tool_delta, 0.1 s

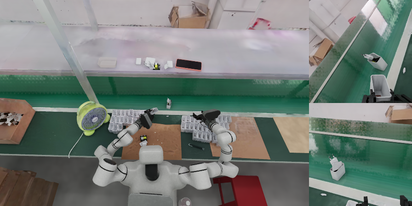R 326 987 579, -22 58 78, 96 -1 27, 62. L -5 1032 611, 48 44 76, 45 63 -64, 30. Camera 1146, 1 83 56, 100 -1 0

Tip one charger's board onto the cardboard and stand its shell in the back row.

L509507509504495481470
